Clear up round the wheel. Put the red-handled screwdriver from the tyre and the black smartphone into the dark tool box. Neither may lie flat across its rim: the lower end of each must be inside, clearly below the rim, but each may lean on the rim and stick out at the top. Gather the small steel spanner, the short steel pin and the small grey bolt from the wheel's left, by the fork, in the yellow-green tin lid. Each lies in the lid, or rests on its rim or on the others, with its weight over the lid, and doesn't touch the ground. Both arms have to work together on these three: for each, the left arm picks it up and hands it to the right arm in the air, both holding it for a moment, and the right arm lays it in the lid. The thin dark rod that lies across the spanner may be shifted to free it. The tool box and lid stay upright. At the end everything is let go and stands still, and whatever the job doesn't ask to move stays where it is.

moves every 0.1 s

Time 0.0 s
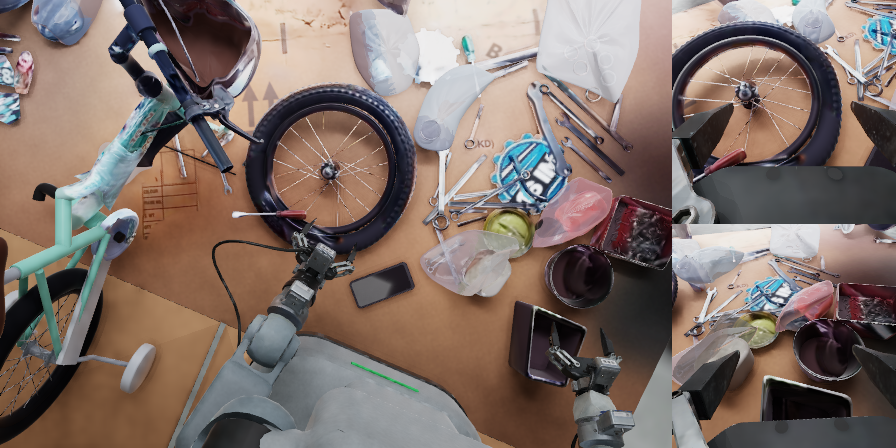C588 R628770210514559579599496485102e593681074 L498773264540559570586502449102e424693136

R492502503497502502492 L493503502498498500460
R484504505494504503493 L485505505497495500460
R465505514489509507494 L468510511494490501460
R452508518484513510500 L456516514491486501460e497504507
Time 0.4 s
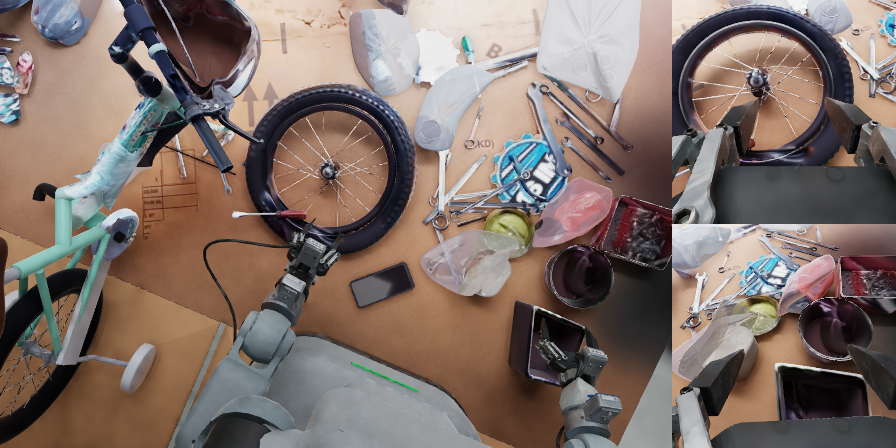C588 R620775210518572567597499475095e591686077 L489777266533564569591498458055e426694136

R435504528483514513500 L444520519489482502460e496508511
R431505531481516514500e533552554 L439523520488481502472
R428505534480516514500e567550577 L438524524488480501487
R426515523472517514500e556560601 L438527525488480502500e505524524
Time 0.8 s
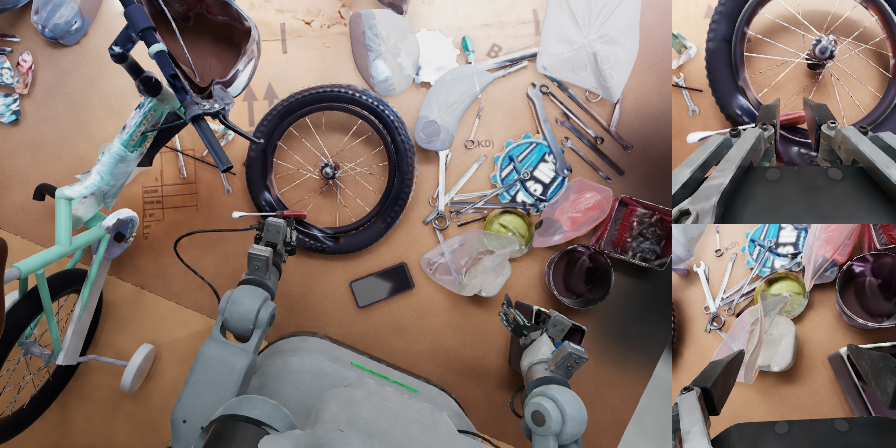C588 R600777220517586548588509453094e594704094 L465787272514577562599494485021e428700141

R410523520467519517500e503575617 L440530527488480502500e500526533
R402526520464520518500e590532672 L441532527488481502500
R394529520466522518500e613497699 L445534527488482501500
R409536506465523512500e591479694 L447535526489482501500e484515552
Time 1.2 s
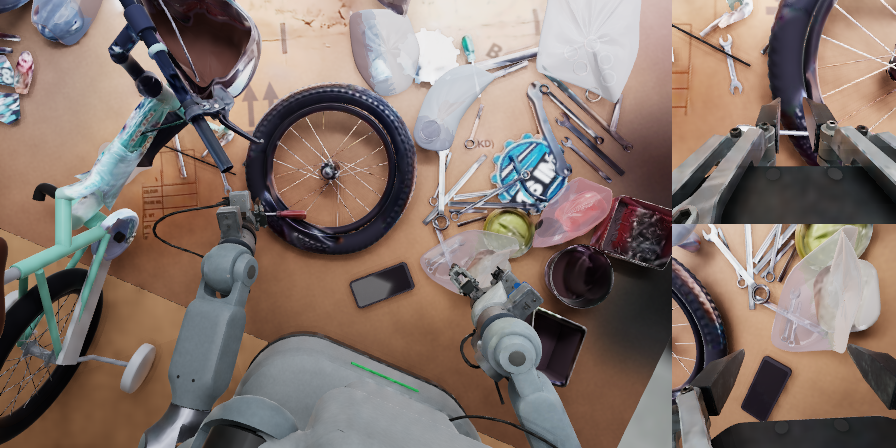C588 R571781232502596529574519435094e608717127 L445799280499586551599495510021e429710154

R431550487466527504500e538484650 L455531523491486502500
R448555487474529499500e491498603 L465528518492489502500
R459548495487524496500e470509554 L479521511494492501500e490503530
R469539495496517496500 L485513508496495501500e487498523
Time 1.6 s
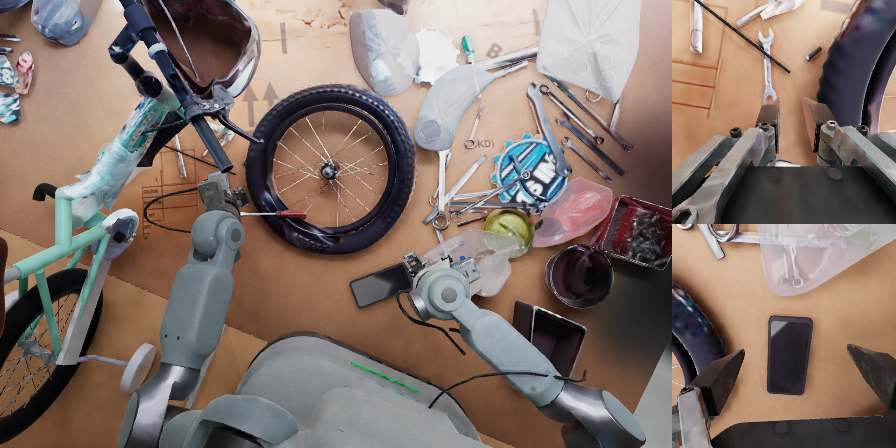C588 R543799230500600499543499410094e610717168 L429809287489591539596499528021e423713171

R481526496499511497500 L494507502
R486518494499507498500 L497503501
R495509498500504499500e498499507 Le489493505
R498504498e504496507 Le489493505
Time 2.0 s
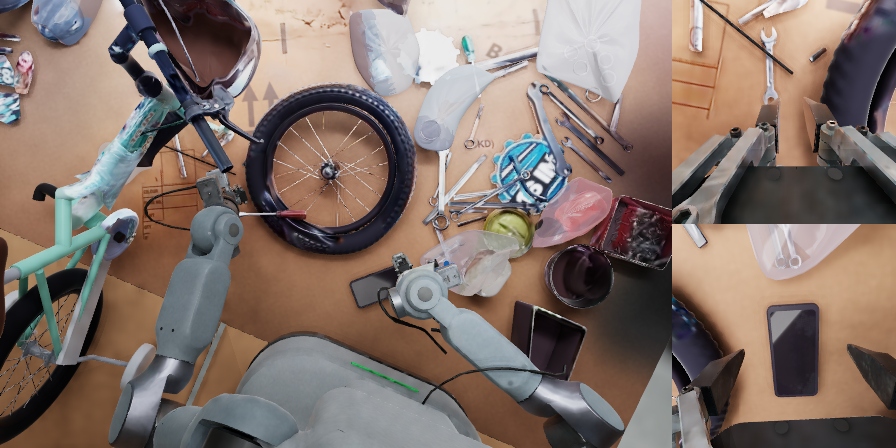C588 R538805228502600498534497406094e605719169 L428810288489592538596499530021e420711174

R503501501 L498501499
L500502497
hold
hold
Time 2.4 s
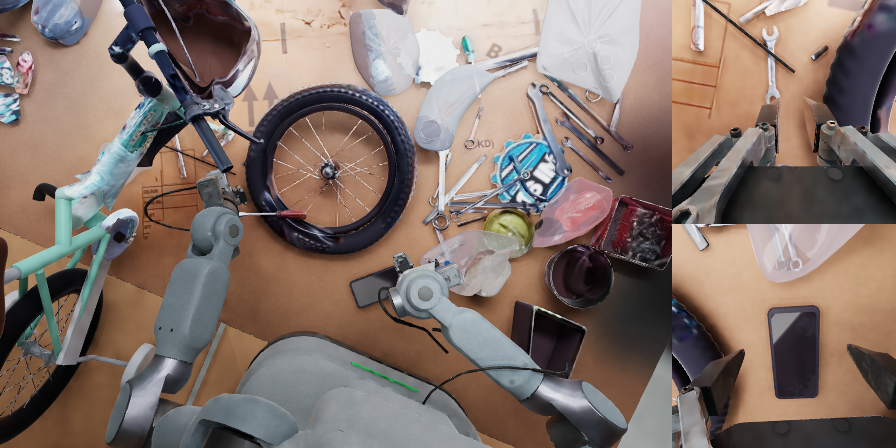C588 R538805229502600498534497406094e605719170 L428811287489592538596499529021e420711174

hold
hold
hold
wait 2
R499507499 L497503503
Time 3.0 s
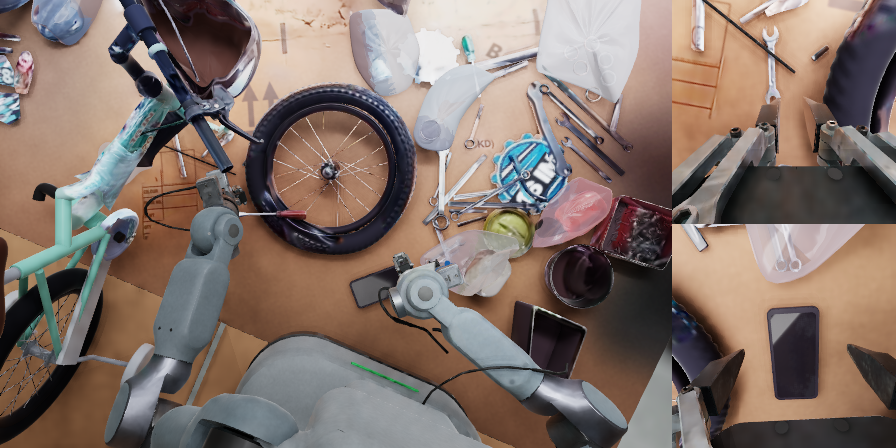C588 R538806229502600498534498406094e605719170 L428811287489592538596499529021e419710175

R499515498 L494507505
R498524495 L489512508500499500500e486491517
R496529494 L487515509e482489521
R497530494499499500500e493503501 L486517509500499501500
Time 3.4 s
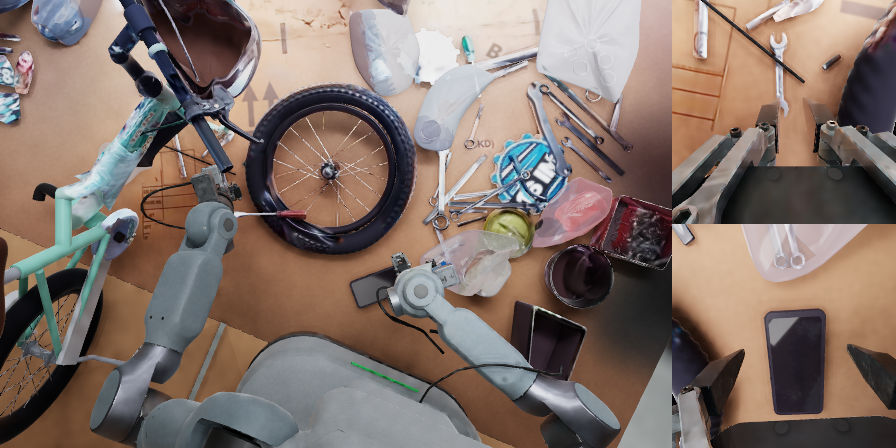C588 R538815228502600499534498406094e603720169 L424815290488592538595499530021e414708180

R497529494e493502502 L489519508
R500525497 L491517508e492495520
R499522498 L491515508e490492521
R499518497 L493513506500500501500
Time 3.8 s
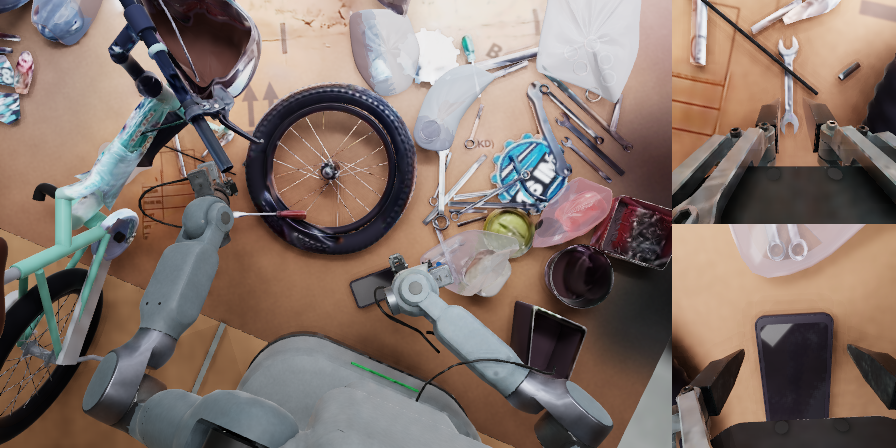C588 R538824228502600499535498406094e601721169 L420822294488591539595499531021e412706187

R499514497 L497512504
R498509498 L498508504e497497511
R497506498 L499507504e495495512
R497502498500499500460 L499505502
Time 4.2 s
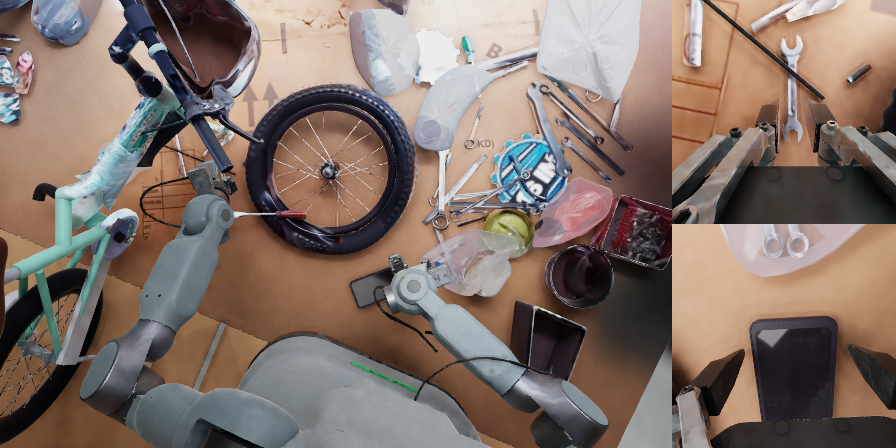C588 R538827228503600498535497406094e599722169 L419825295488591538595500532021e411706190

R498501498499499500460 L500503501
R498500499499499500460 L501501501
R498500499500500501460 L501500502
R498500499500500501460 L501500502
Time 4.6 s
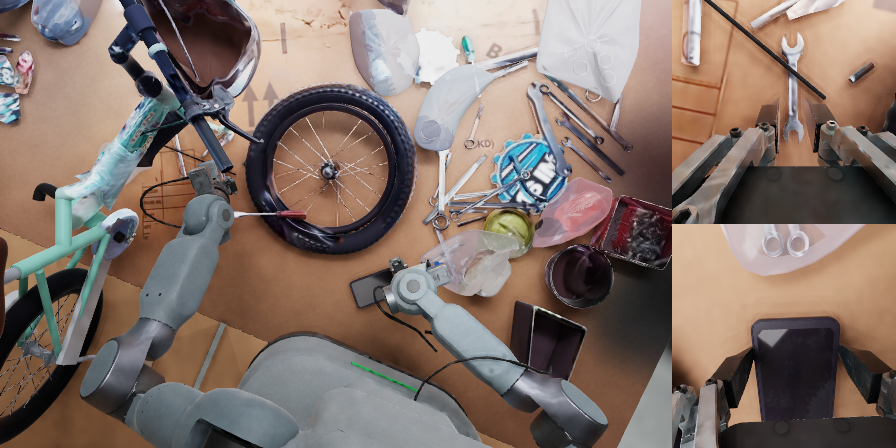C588 R538828227503600498535497406077e599722169 L419826295488592538595500531021e411706191

R498500499500500500460e502498503
R498500499e502498504
hold
hold
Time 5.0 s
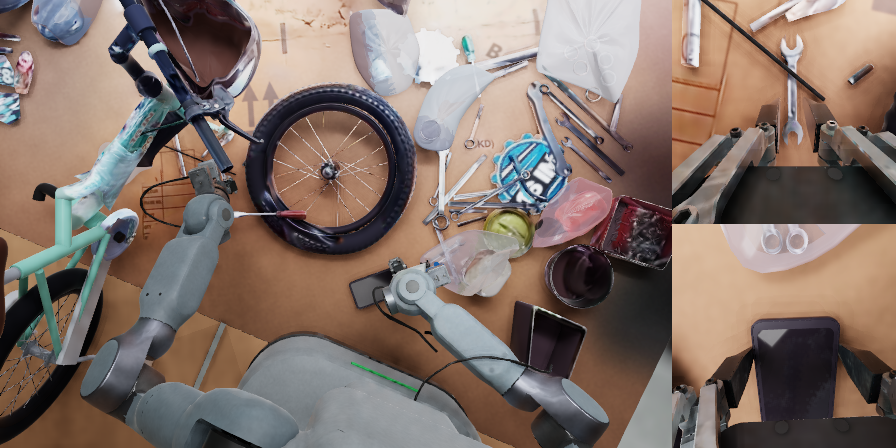C588 R538828227503600498535497406077e600721170 L419826295488592538595500531021e412706191

hold
L501503499
L502506498
L502507497
L501505498
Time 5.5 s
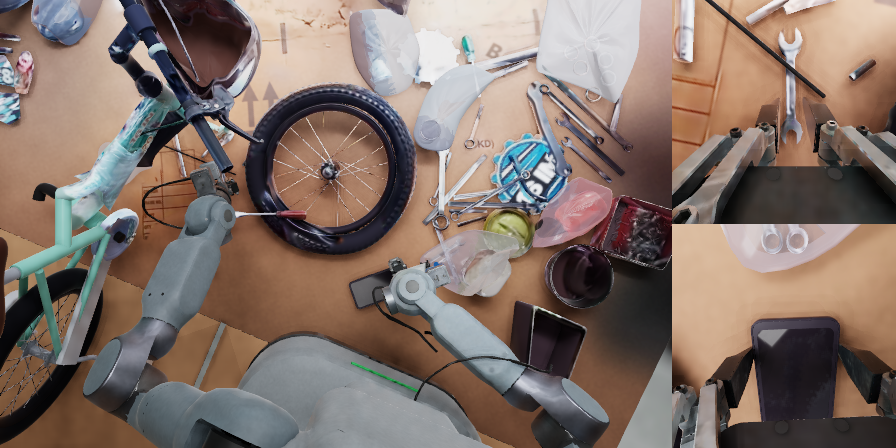C588 R538828227503600498535497406077e600721170 L420827294488592538595500531021e412706191

L501504499e496496507
L501504500e496495508
L498504500
L498504500
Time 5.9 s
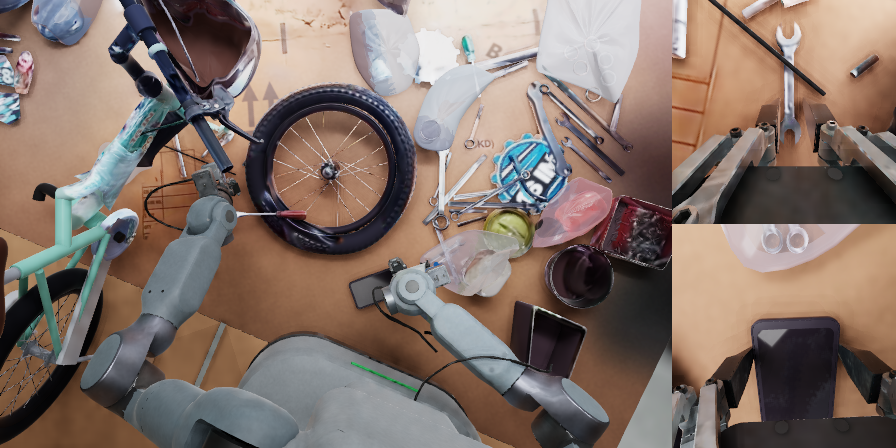C588 R538828227503600498535497406077e600721170 L420829294488592538595499531021e411705193

L498504500
L499505500
L500500500
L500500500
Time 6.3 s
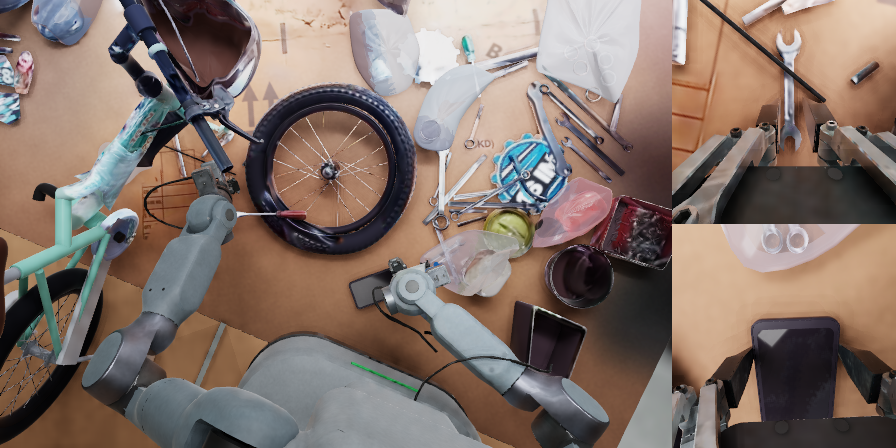C588 R538828227503600498535497406077e600721170 L420829296488591539595499531020e412706194

hold
hold
L500500499501500500480
L500500499501500500480
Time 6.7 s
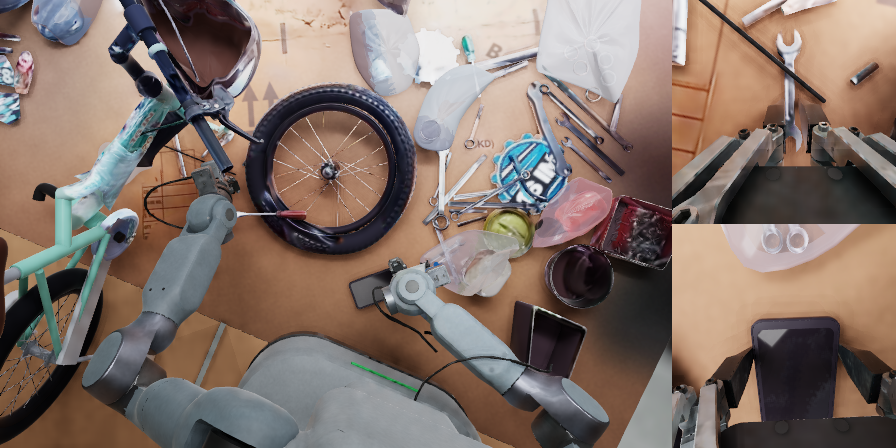C588 R538828227503600498535497406077e600721170 L420829296488591539595499532010e412706194

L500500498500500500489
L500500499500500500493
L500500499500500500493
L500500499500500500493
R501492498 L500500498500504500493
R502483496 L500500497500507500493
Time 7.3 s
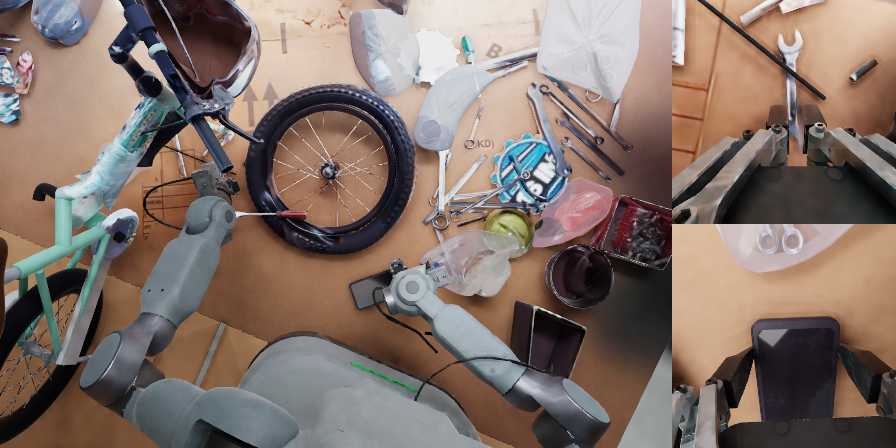C588 R538826226503600497535496406077e601721170 L420829295489591540596499528008e410704194

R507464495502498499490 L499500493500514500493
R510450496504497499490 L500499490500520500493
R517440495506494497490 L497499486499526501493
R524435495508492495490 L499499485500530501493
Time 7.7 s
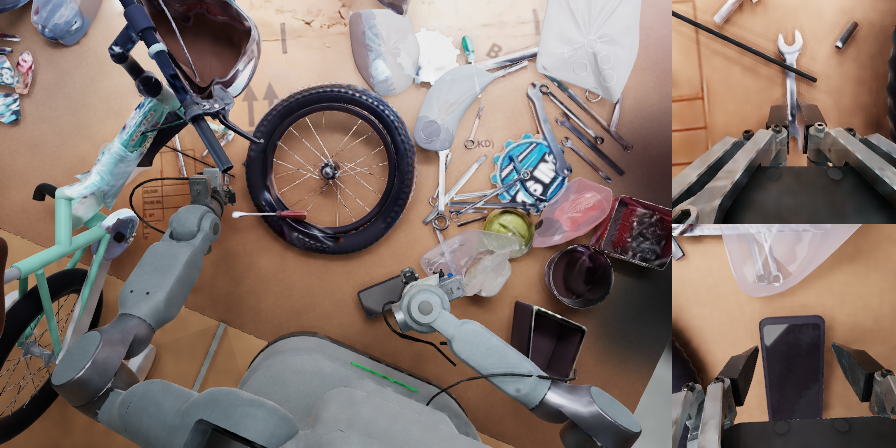C588 R546808223508600502539499408060e613715168 L422829292503591541600498497008e403695196

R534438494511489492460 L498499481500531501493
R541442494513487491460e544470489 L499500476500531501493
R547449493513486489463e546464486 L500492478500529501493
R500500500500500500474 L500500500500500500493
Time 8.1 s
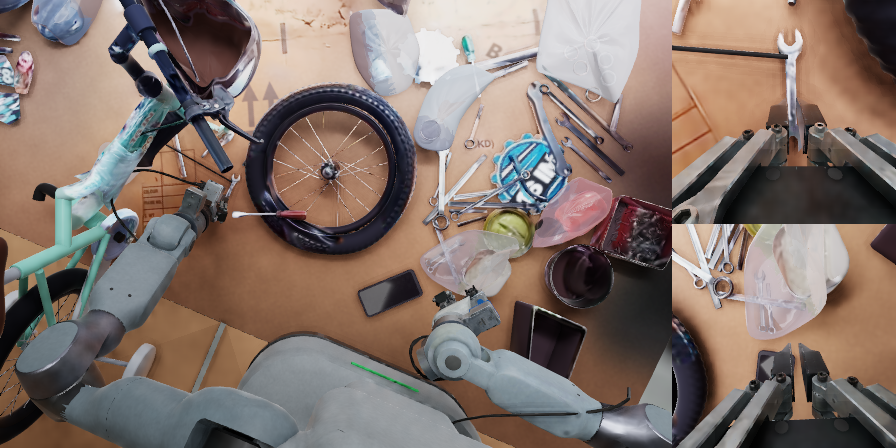C588 R561790220519597518552505415004e629704165 L422828286516591537592499462008e396685200

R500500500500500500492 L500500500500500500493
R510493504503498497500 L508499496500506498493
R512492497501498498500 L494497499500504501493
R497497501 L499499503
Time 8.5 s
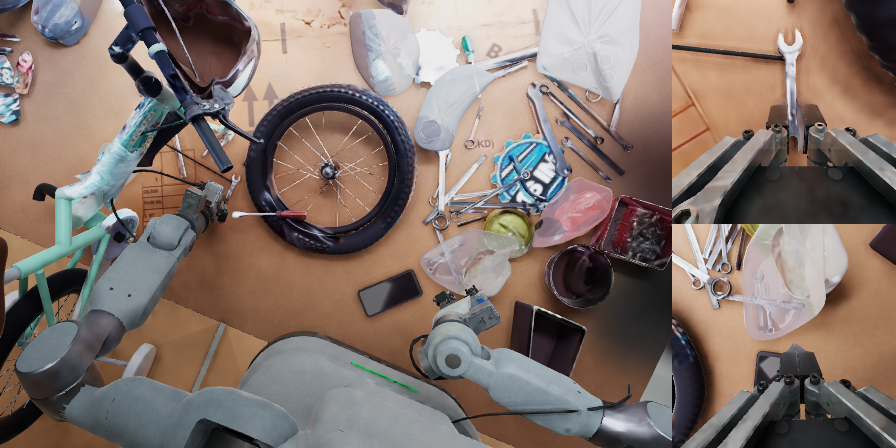C588 R563790221520596518553505415000e629703167 L423828285518591536591498459008e396685200

R499498500e498503494 L500499502
Re498503494 L499499503
L500499503
L499499502
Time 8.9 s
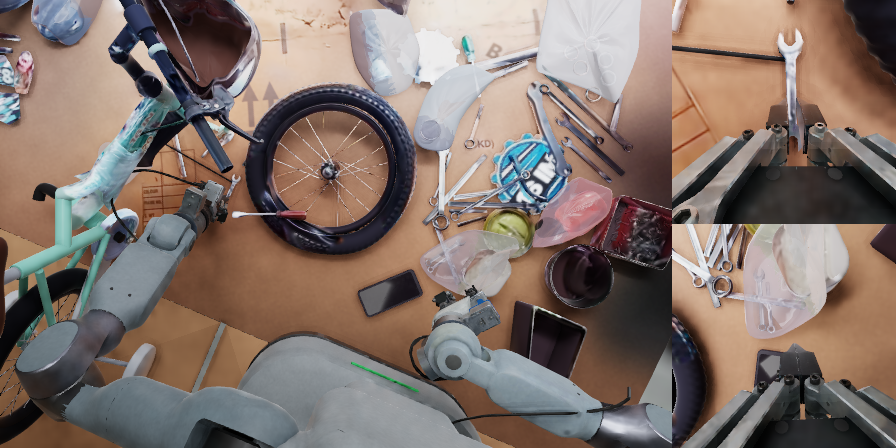C588 R563789221520596519553506415000e629704165 L423828285519591537591498459008e396685200

hold
hold
hold
hold
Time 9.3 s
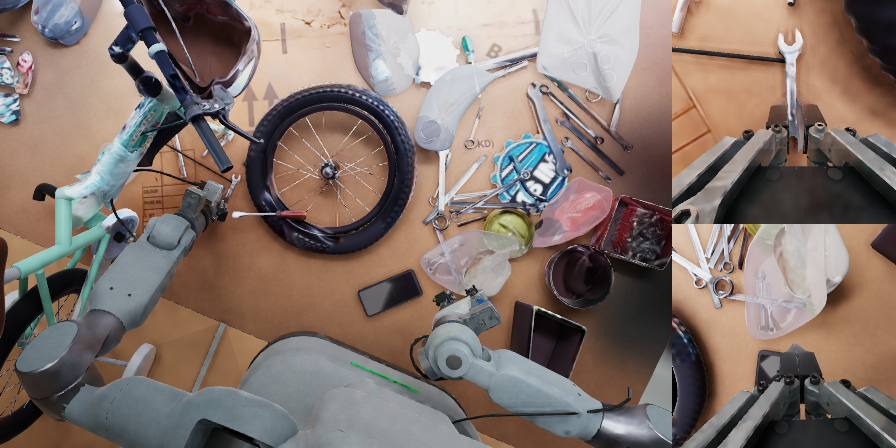C588 R563789221520596519553506415000e628704165 L423828285519591537591498459008e396684200

hold
R496505501499501501540 L500493499500501501493
R491510501498502502540 L500485498500503501493
R482521502496504504540 L503469497501506500493
R476529502494506506540 L504458496501508500493
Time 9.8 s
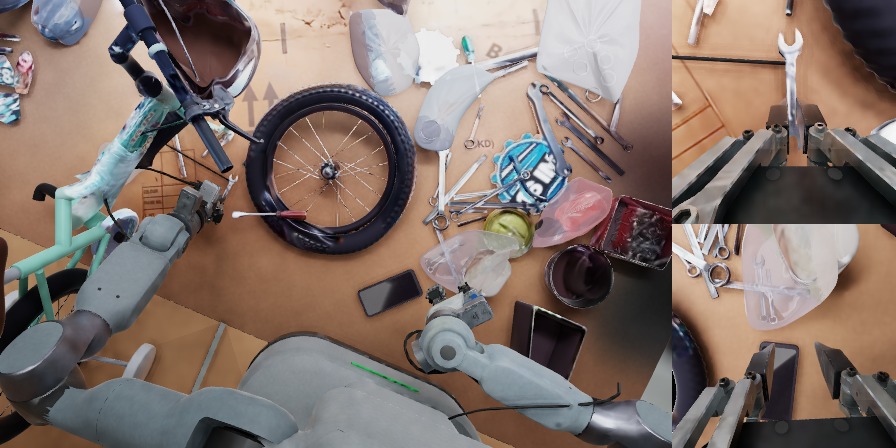C588 R558793221517597516551505414039e626706166 L422822284519591536590499456008e393678201

R472535502492508508540 L516448496500508500493
R471538503491509508540e469523499 L529443496500507500493
R476534503492507506527e471520499 L542447497500505499493
R480529501493506505514 L546454495499503499493e499456521
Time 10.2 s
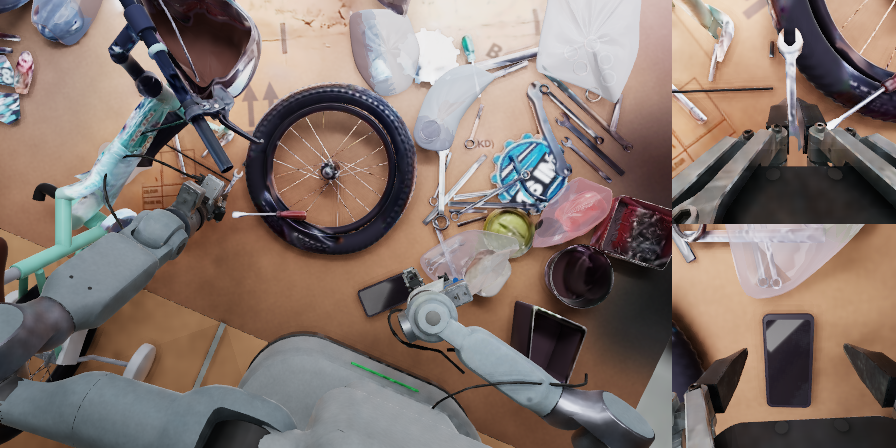C588 R545807222506600502541500409091e614715167 L431798285520591536586501449008e388653210

R488520501496504503505 L541464494e498479500
R492514501497503502500 L534469496
R496507500 L522479498
R499503501 L516485499
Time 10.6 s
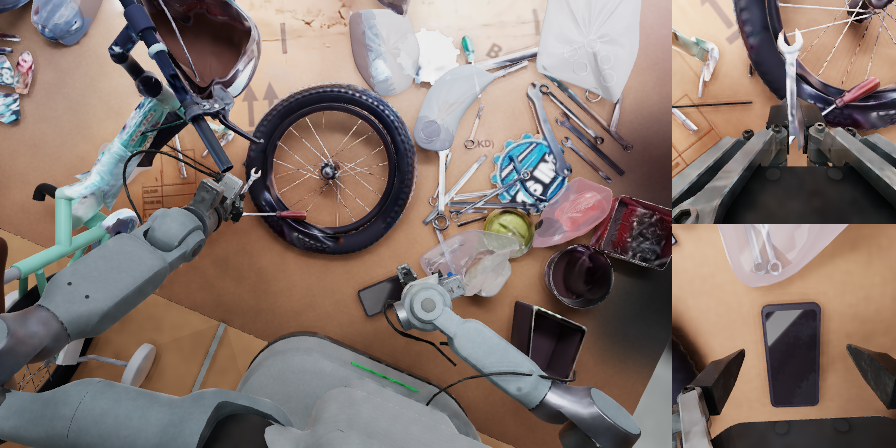C588 R542811222503600498538497407094e610717167 L442788284521591535585500448008e387649208

L508493499
L504497499
hold
hold
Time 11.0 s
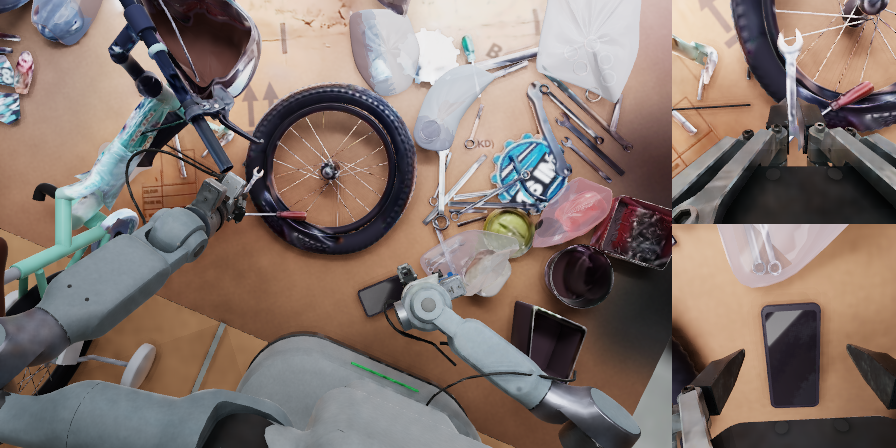C588 R542811222503600498538497407094e610717167 L444786284521591535585500448008e387650207

hold
hold
hold
hold
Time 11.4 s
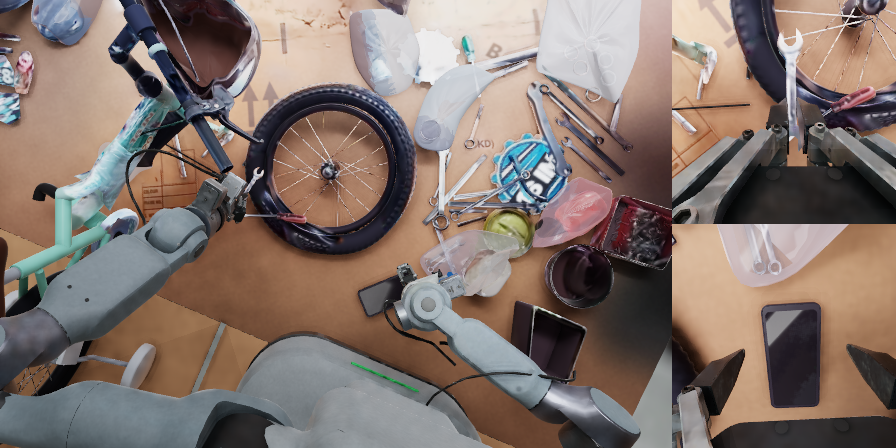C588 R542811222503600498538497407094e610717168 L444786284522591535585500448008e387650207

hold
hold
hold
R500507500
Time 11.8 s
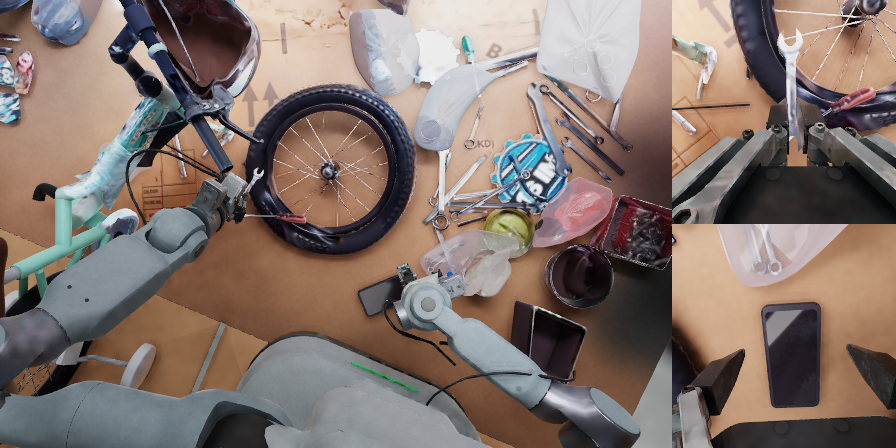C588 R542812222503600498538497407094e610717167 L444786284522591535585500448008e387650207

R500514500
R501522499
R502525499500500500500
R503525498
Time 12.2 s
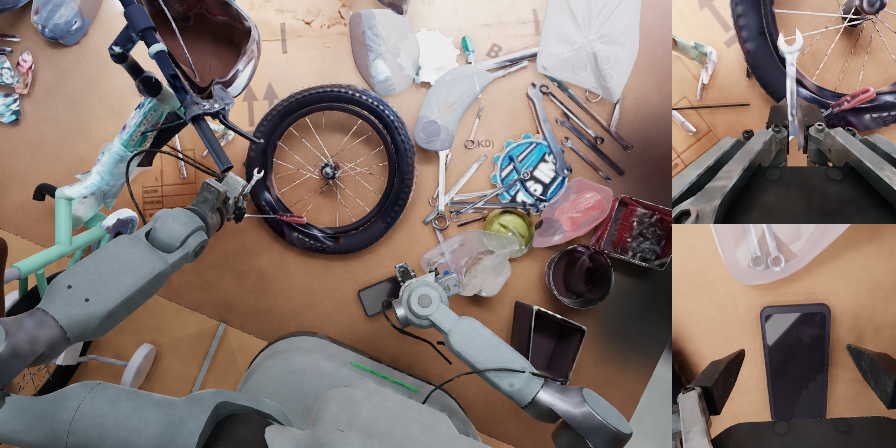C588 R542820223502600499538498408094e607719167 L444786284522591535585500448008e387650207

R503524498
R502518499499500500500
R502514499
R502508500
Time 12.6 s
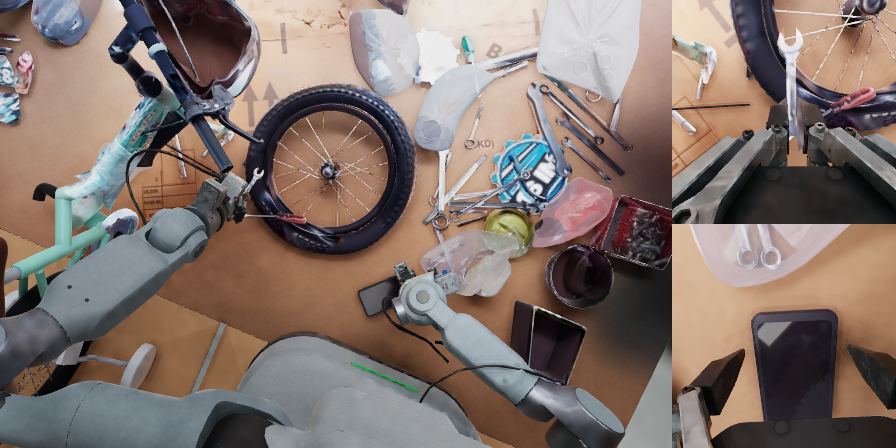C588 R542827222502600498538498408094e605720166 L444786284522591535585500448008e387650207

R501505499
R500502500500500500460
R500501500500500500460
R500500500500500500460
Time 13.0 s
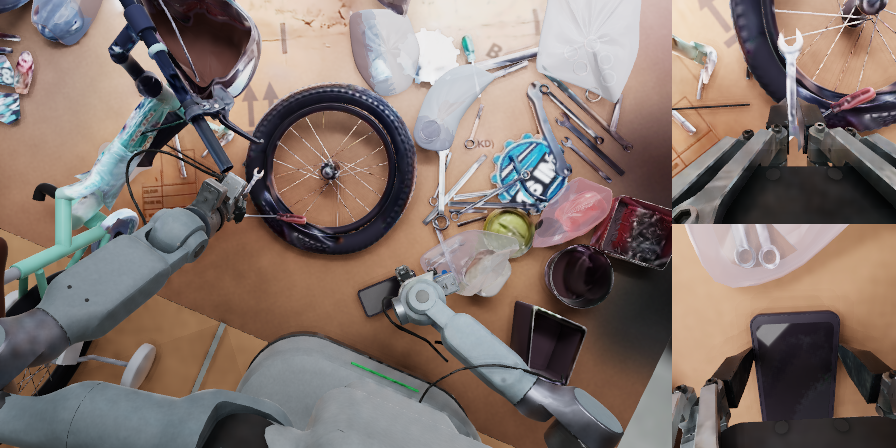C588 R542827222502600498538497408077e605720166 L444786284522591535585500448008e387650207

R500500500500500500460
R500500500500500500460
R500500500500500500460
hold
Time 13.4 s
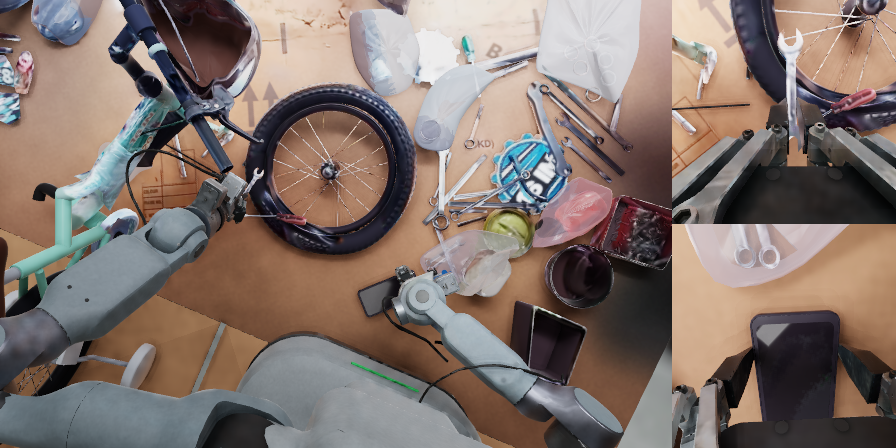C588 R542827222502600498538497408077e605720166 L444786284522591535585500448008e387650207

hold
hold
hold
hold
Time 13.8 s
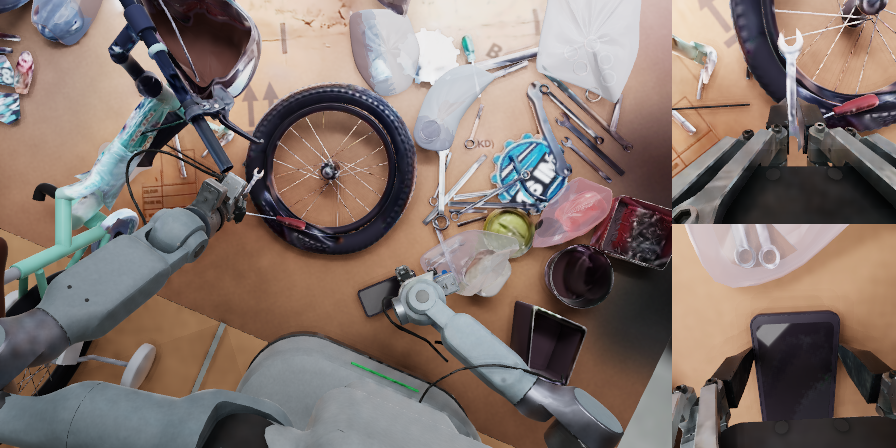C588 R542827222502600498538497408077e605720166 L444786284522591535585500448008e387650207

hold
hold
hold
R496498505
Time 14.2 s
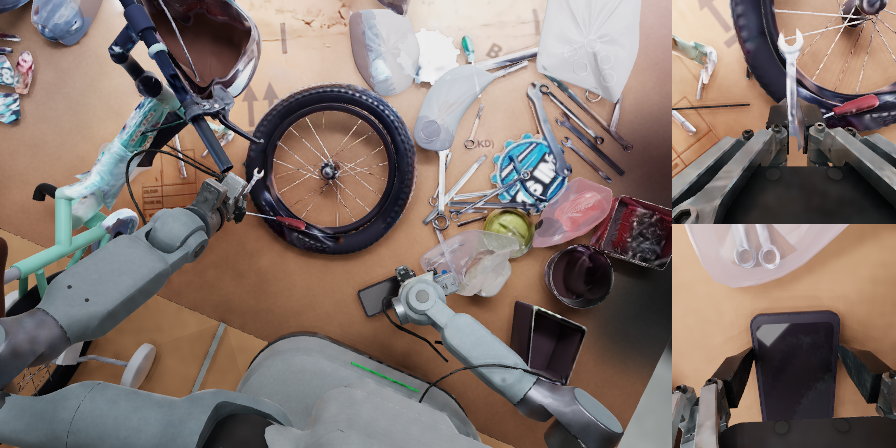C588 R542827222502600498538497408077e605720166 L444786284522591535585500448009e387650207

R492495511
R493477510
R497460506501499500490
R505445501504497499490
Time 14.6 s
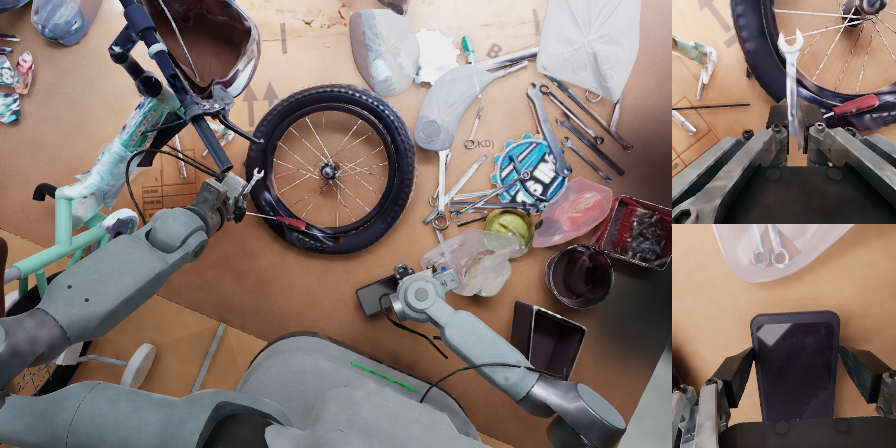C588 R541818224503600498538497408077e607718168 L444786284522591535585500448009e387650207

R511437496505496497490
R524439493508493495490
R532443496511490493490
R543450495513488490490
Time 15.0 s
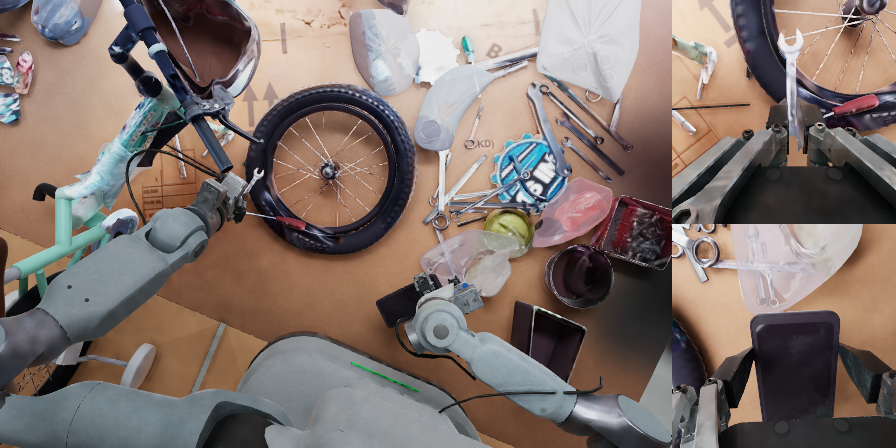C588 R554796222513599510548503412077e622710165 L444786284522591535585500448009e387650207

R545453496514486489490
R549458494514486489490e538470468
R550460495514485488490e536468459
R551463492514485488490
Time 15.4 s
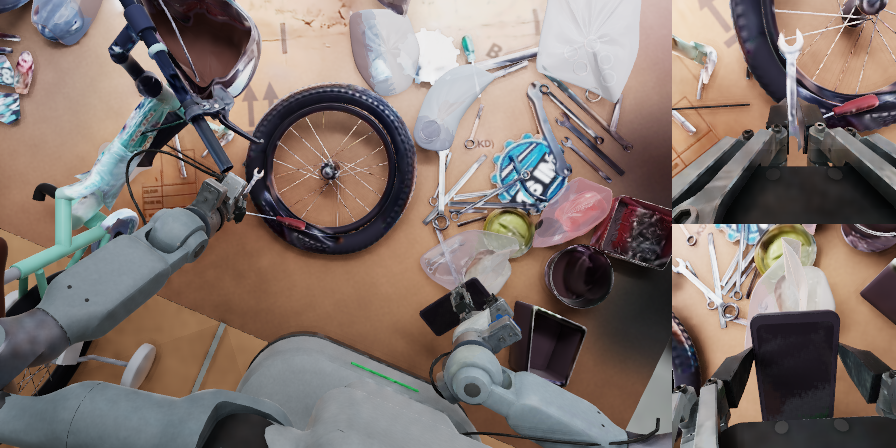C588 R577780221527590535565509425077e637696153 L444786284522591535585500448009e387650207

R550465490514485488490
R554470486514486487490
R555475485514486487490e523440441
R558482480513486487490e515436441
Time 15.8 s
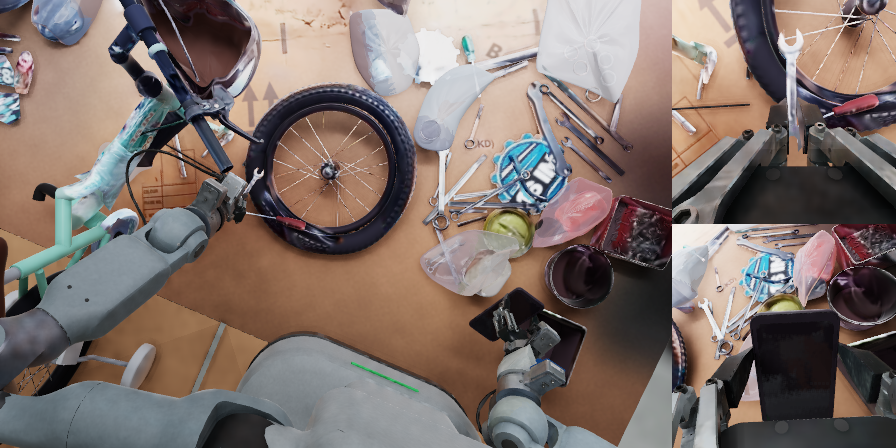C588 R598770219532576557580511441077e648677135 L444786284522591535585500448009e387650207

R561486477513486487490
R562492476513487487490
R561497474512488486490
R550501477510490488490
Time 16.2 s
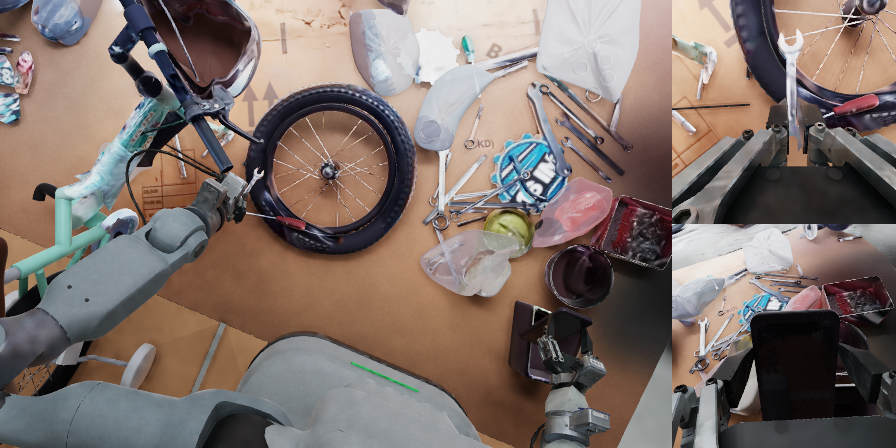C588 R623765211530554578592505462077e650654119 L444786284522591535585500448009e387650207

R542503480508493491490
R528502487505495494490
R520501491503497495490
R509498498502498498490
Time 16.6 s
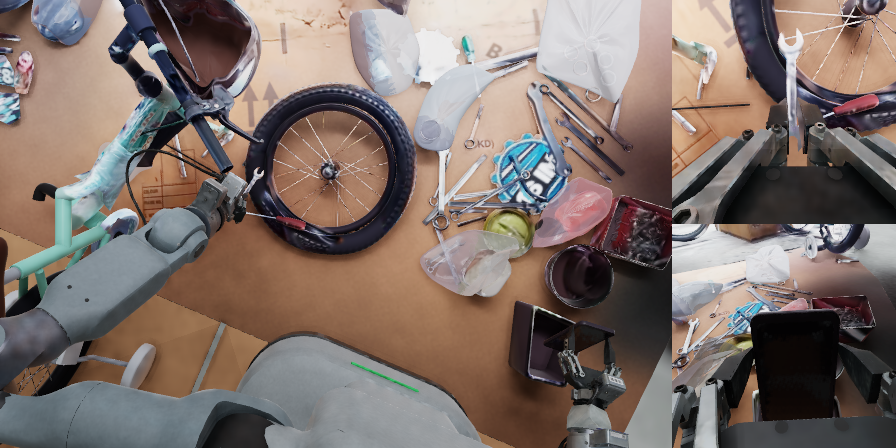C588 R633766206529547584595499468077e650651117 L444786284522591535585500448009e387650207

R504498500
R502498500
R501498501
R501498501
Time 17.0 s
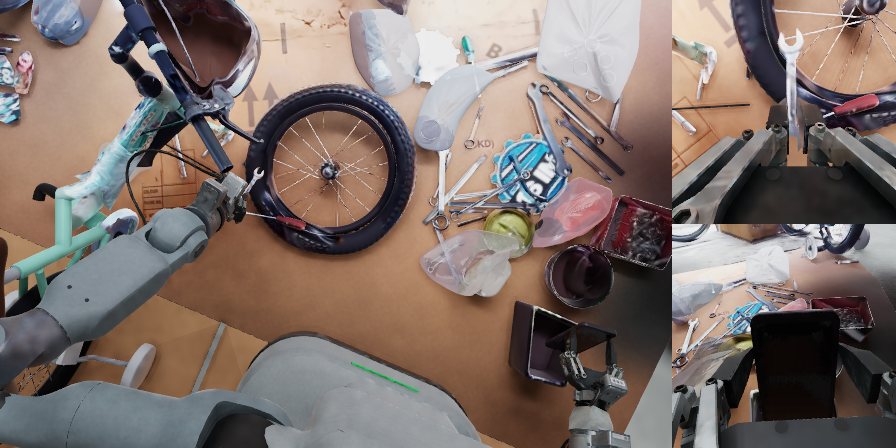C588 R634766206528547584595499468077e649650116 L444786284522591535585500448009e387650207

R501498502
R501498501
hold
hold
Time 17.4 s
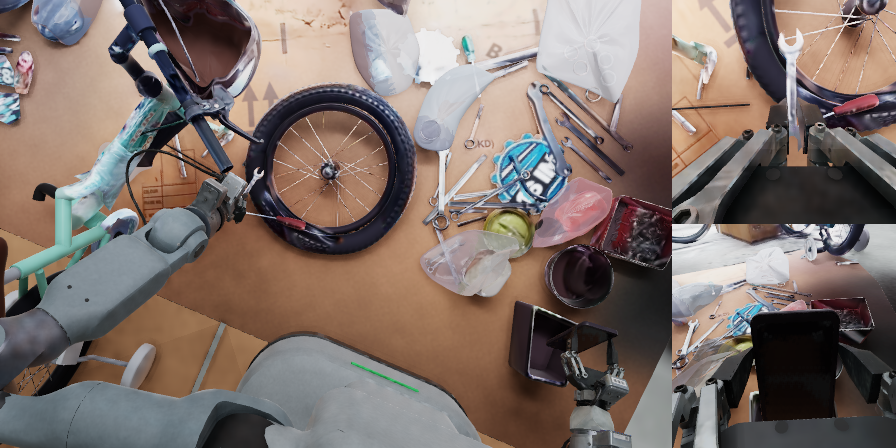C588 R634765206528546584595499468077e649650116 L444786284522591535585500448009e387650207

hold
hold
R499508500
R499516500
